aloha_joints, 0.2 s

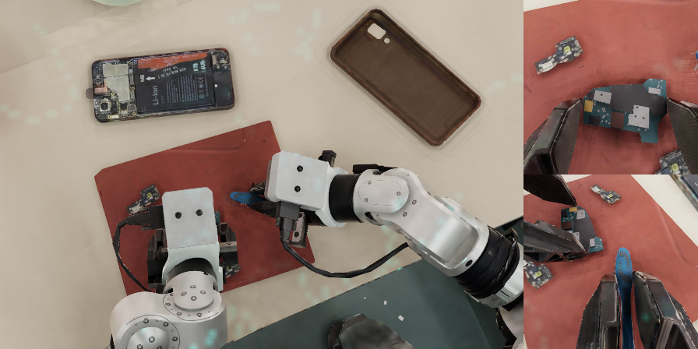R joints -28 -32 19 -23 20 52 30, 288 -27 35, 43 72 -55, 86 -52 -2, 11. L joints -36 23 -20 -23 -95 73 80, 283 51 22, 60 -18 -78, -30 -95 -1, 58. Camera 86 49 933, 24 -10 -97, -37 -93 0
[-0.625, 0.395, -0.343, -0.405, -1.651, 1.266, 1.403, 0.71, -0.491, -0.566, 0.337, -0.403, 0.342, 0.903, 0.516, 0.14]

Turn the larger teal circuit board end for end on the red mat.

[-0.681, 0.505, -0.319, -0.407, -1.574, 1.378, 1.069, 0.57, -0.491, -0.566, 0.337, -0.403, 0.342, 0.903, 0.516, 0.00]
